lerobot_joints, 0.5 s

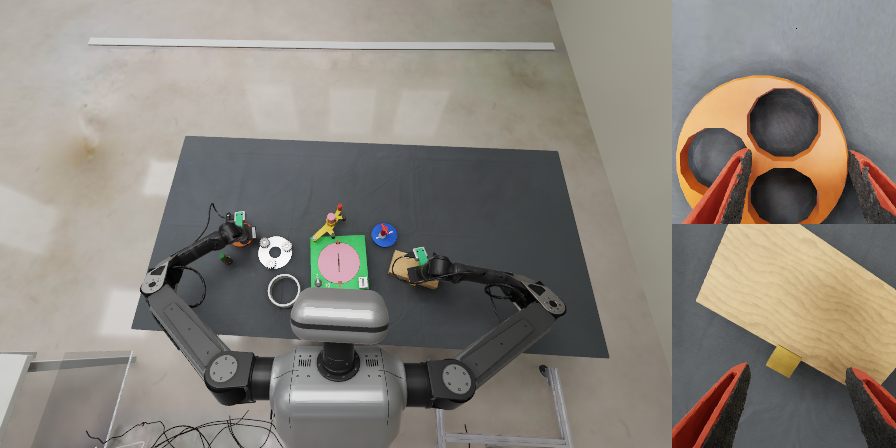R joints 23 119 -40 -28 -83 68, 324 -283 109, 17 3 -98, 22 -97 1, 59. L joints -17 128 -83 37 61 -62, 497 396 19, 34 5 -94, 13 -99 -1, 58. Camera 78 5 1225, 37 1 -93, 3 -100 0
{"right_j1.pos": 23.2, "right_j2.pos": 118.5, "right_j3.pos": -40.0, "right_j4.pos": -28.1, "right_j5.pos": -83.3, "right_j6.pos": 68.1, "right_grip.pos": 61, "left_j1.pos": -16.6, "left_j2.pos": 128.4, "left_j3.pos": -83.3, "left_j4.pos": 37.5, "left_j5.pos": 61.2, "left_j6.pos": -62.4, "left_grip.pos": 60}

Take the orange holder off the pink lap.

{"right_j1.pos": 23.2, "right_j2.pos": 118.5, "right_j3.pos": -40.0, "right_j4.pos": -28.1, "right_j5.pos": -83.3, "right_j6.pos": 68.1, "right_grip.pos": 62, "left_j1.pos": -16.1, "left_j2.pos": 129.3, "left_j3.pos": -84.2, "left_j4.pos": 37.4, "left_j5.pos": 60.6, "left_j6.pos": -62.1, "left_grip.pos": 74}
